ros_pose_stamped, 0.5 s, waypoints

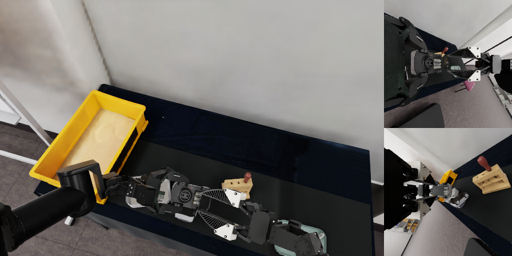R 431 68 234, 20 87 -45, -90 -3 -44, 47. L 450 126 193, 31 -78 -55, -90 -5 -44, 76. Camera 179 20 1058, 51 17 -84, 31 -95 0
right_pose: {position: {x: 0.4306, y: 0.0681, z: 0.2344}, orientation: {x: -0.685, y: 0.506, z: 0.211, w: 0.480}}
right_gripper: {position: 0.0466}
left_pose: {position: {x: 0.4497, y: 0.1261, z: 0.1933}, orientation: {x: 0.566, y: -0.673, z: 0.451, w: 0.152}}
left_gripper: {position: 0.0762}

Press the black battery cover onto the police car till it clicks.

right_pose: {position: {x: 0.4338, y: 0.0698, z: 0.2296}, orientation: {x: -0.685, y: 0.505, z: 0.211, w: 0.480}}
right_gripper: {position: 0.0004}
left_pose: {position: {x: 0.4498, y: 0.1260, z: 0.1938}, orientation: {x: 0.566, y: -0.673, z: 0.451, w: 0.153}}
left_gripper: {position: 0.0358}
